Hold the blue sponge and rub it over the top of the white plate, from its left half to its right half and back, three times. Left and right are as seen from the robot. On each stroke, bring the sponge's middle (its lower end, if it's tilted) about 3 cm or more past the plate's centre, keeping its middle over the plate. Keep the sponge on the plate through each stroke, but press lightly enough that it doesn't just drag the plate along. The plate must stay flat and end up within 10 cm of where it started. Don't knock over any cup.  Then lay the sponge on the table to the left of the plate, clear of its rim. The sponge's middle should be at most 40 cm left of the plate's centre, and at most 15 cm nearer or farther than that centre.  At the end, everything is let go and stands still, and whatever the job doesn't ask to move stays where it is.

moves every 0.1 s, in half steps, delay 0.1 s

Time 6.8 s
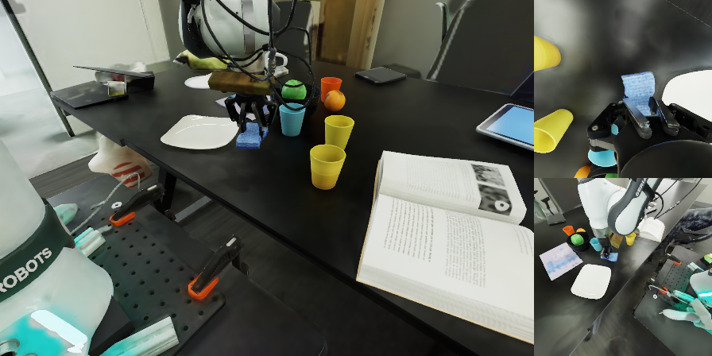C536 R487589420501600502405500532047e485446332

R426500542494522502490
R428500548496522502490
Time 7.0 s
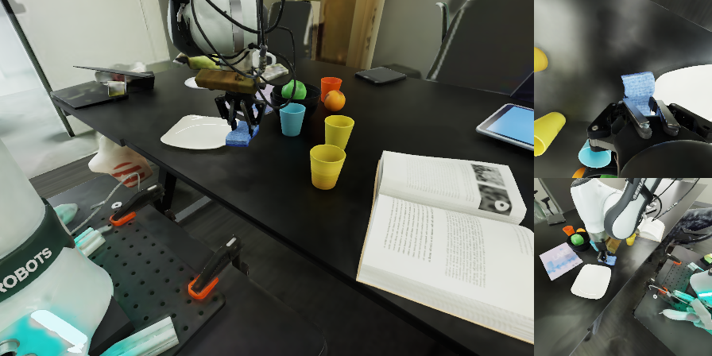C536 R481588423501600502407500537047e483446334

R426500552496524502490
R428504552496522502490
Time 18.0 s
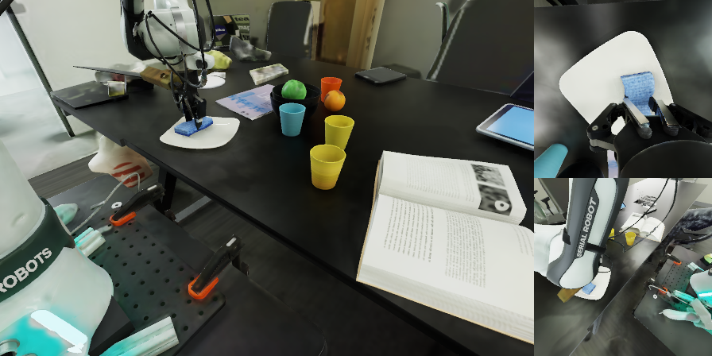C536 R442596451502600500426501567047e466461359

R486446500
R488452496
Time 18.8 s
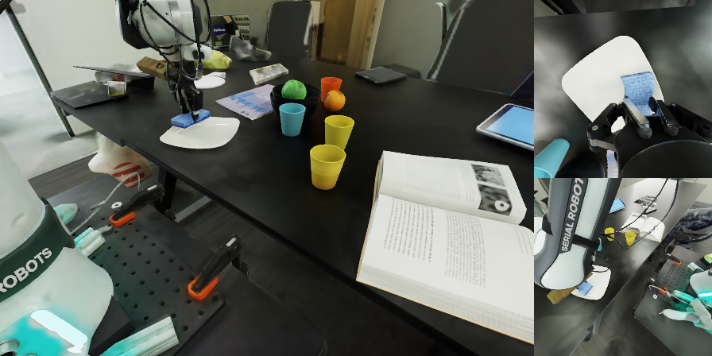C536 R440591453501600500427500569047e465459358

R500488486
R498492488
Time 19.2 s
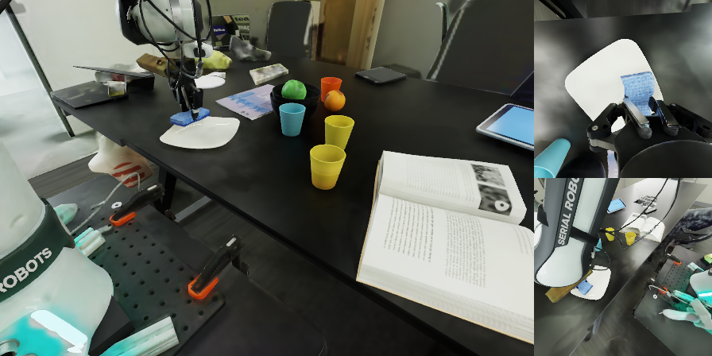C536 R441589452499600500427500568047e466458357

hold
hold
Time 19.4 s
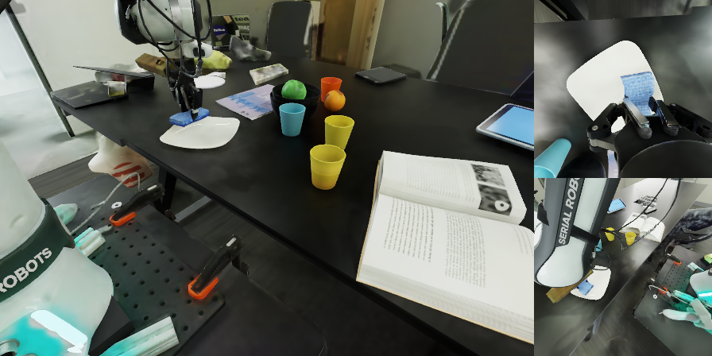C536 R440589451500600499427500568047e466457357

hold
R500500504
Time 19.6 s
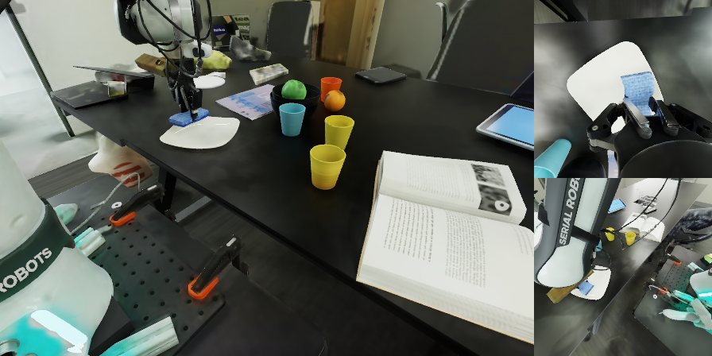C536 R440589451499600499426500568047e466457357

R500500504
R500500504
R500500504
R500500504
R500500504
R500500504
R480498524
R458496546
R438496564
R424502576
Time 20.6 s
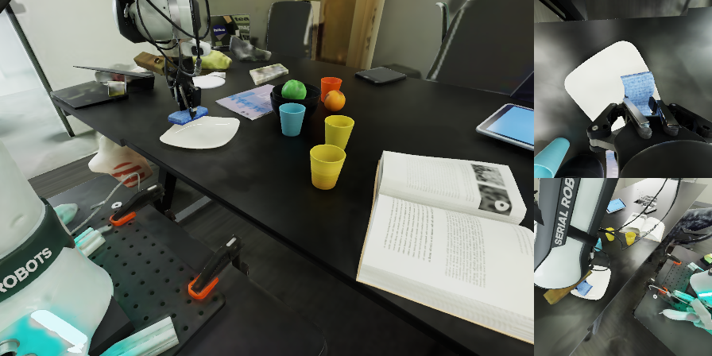C536 R437587454499600501426499567047e464458358

R418512580
R440518564
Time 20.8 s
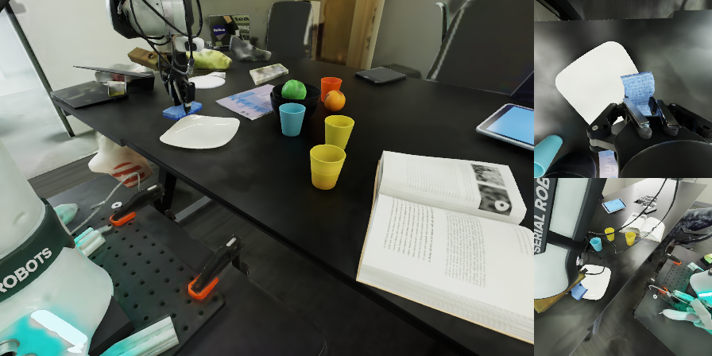C536 R431585459499600502425498566047e461460360

R444526564496506498490
R448530566496506498490
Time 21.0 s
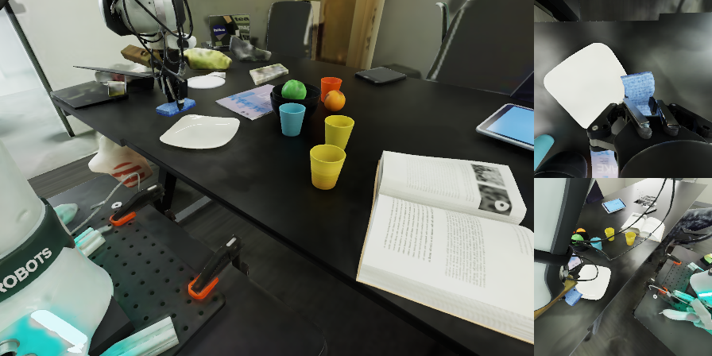C536 R426585463499600502425498566047e458463363

R442532574496506498490
R454530562496506498490
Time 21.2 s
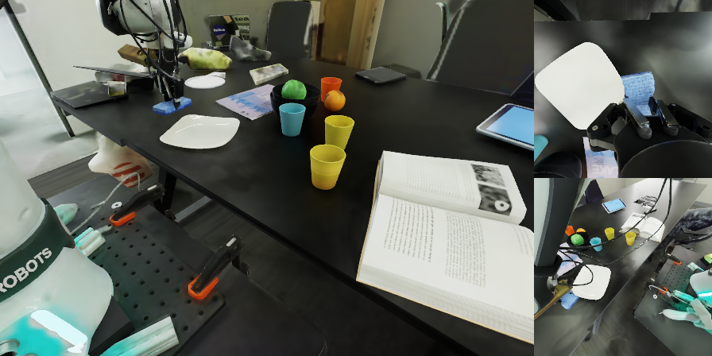C536 R422586467499600501425498566047e455466365

R460550556496506498490
R466566550496506498490
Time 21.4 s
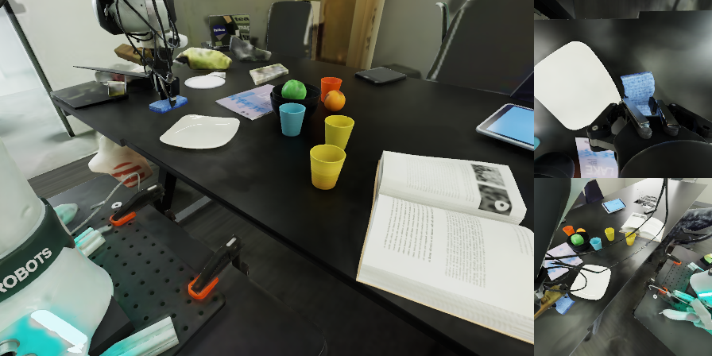C536 R417587471499600501425498566047e452470368

R480574538496506498490
R492578528496506498490
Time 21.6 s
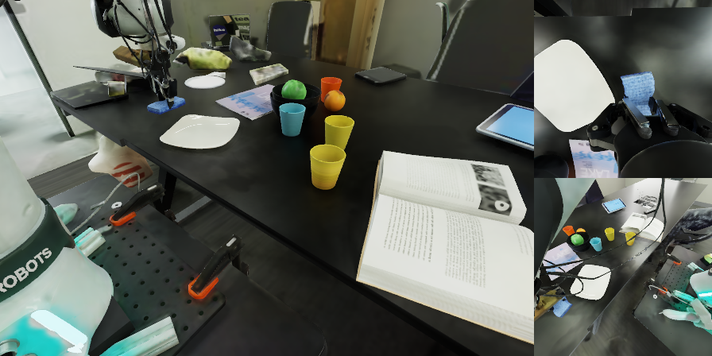C536 R415590474498600501425498566047e450475370

R500566518496506496490
R506552514496504496490
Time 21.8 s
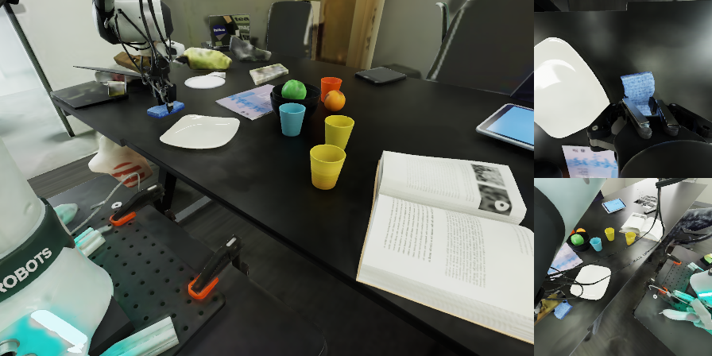C536 R414594474498600501426498567047e449478371

R508536512498504496490
R508524510
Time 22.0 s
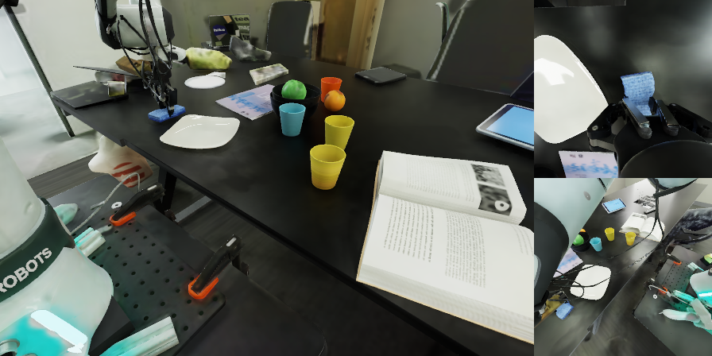C536 R414596475498600500426498567047e449480371

R508520508498502494530
R506518506498502494530
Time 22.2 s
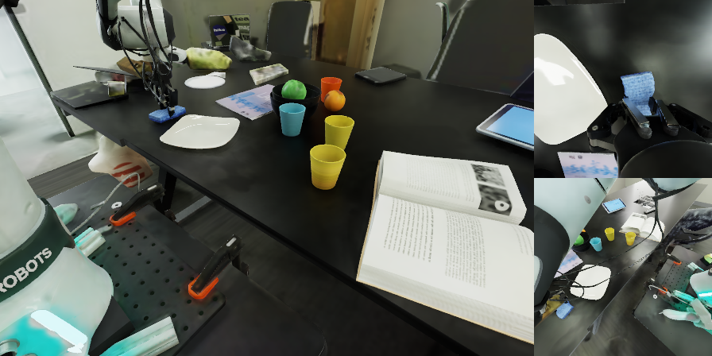C536 R414596475497600501426498567047e449481372

R506520506498502494530
R506520504498502494522
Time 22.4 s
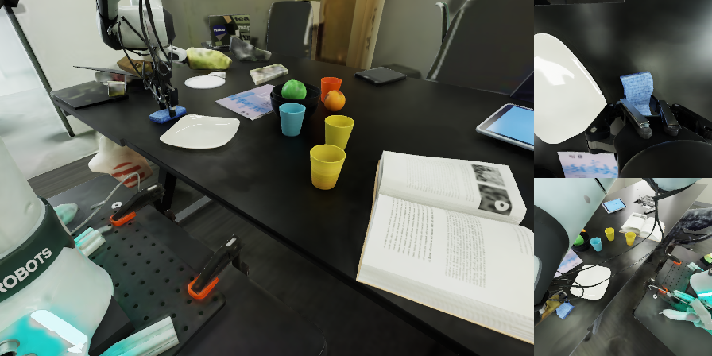C536 R414596475498600501426498568064e448481372

R506520504498502496513
R504514504
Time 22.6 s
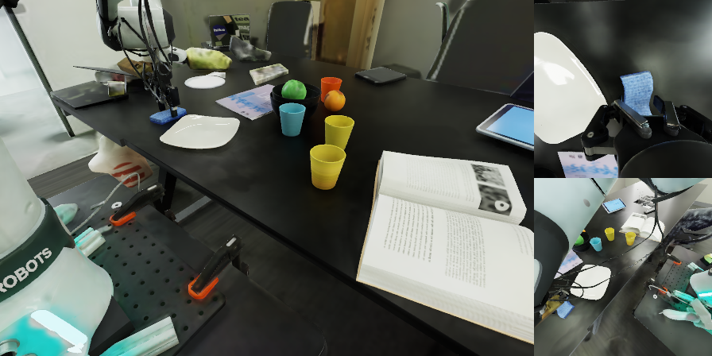C536 R415598475499600500426499568078e448482372

R504508504
R504502502
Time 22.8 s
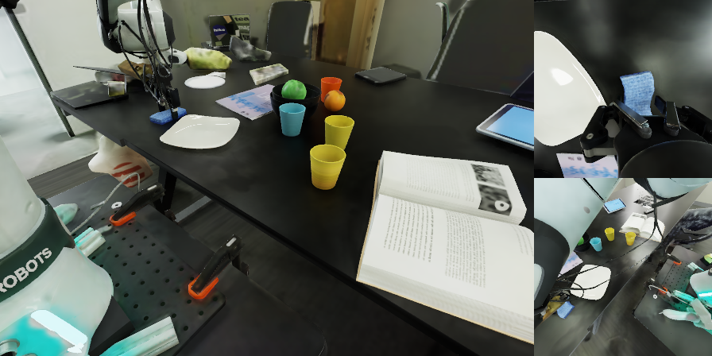C536 R415599476499600500426500568077e447483372

hold
hold
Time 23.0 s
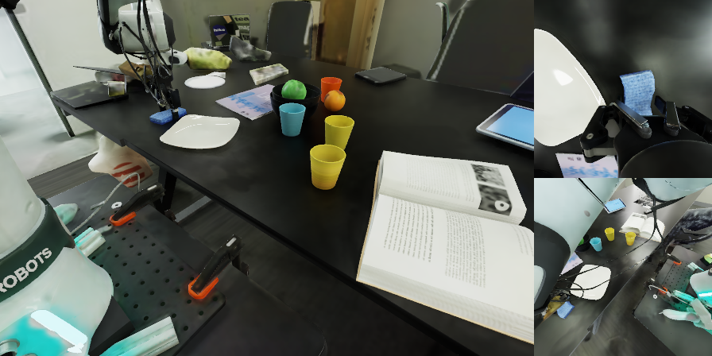C536 R415599476499600500427500568077e447484372

hold
hold
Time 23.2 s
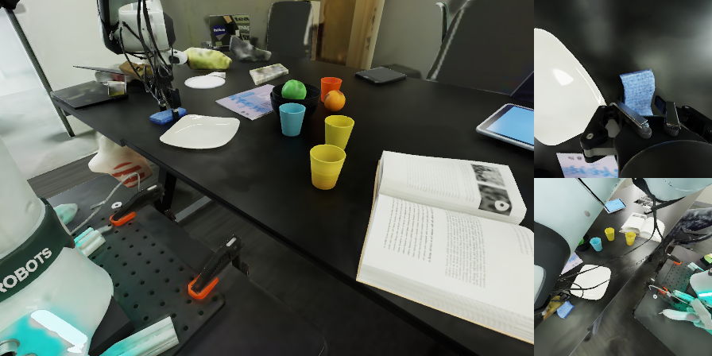C536 R415599476500600500427500568077e447484372

R498498498
R498482498
R498466498
R498432496
